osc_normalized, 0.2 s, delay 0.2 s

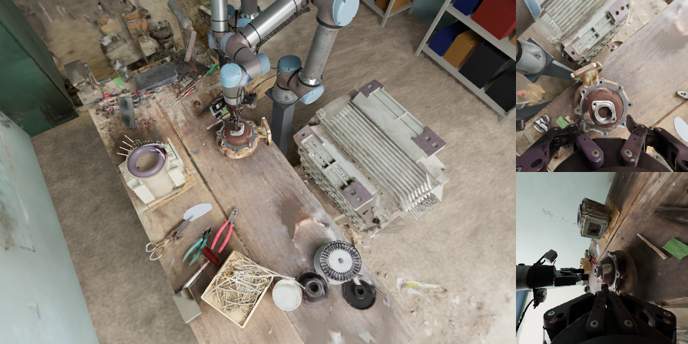R 277 212 211, 64 63 -44, -31 -31 -90, 0. L 408 335 205, -4 -3 -100, 76 64 -5, 85. Camera 883 993 1314, -31 -33 -89, -74 67 1

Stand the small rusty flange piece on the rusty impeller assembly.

[0.000, 0.000, 0.000, 0.000, 0.000, 0.000, 1.00, -0.016, 0.026, 0.041, 0.000, 0.000, 0.000, -0.99]
